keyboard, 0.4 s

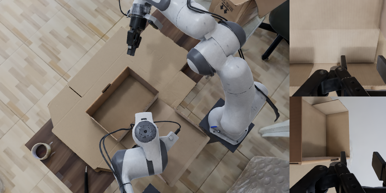R -65 1081 483, -24 33 -91, -28 -92 -27, 40. L 0 1110 81, -1 100 0, -66 -1 -75, 47. Camera 1375, 0 97 24, 100 0 0

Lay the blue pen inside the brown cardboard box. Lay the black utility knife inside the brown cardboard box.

R> d47 f20 w26 i10 q2 l2 L> a42 f1 s20 e6 z3
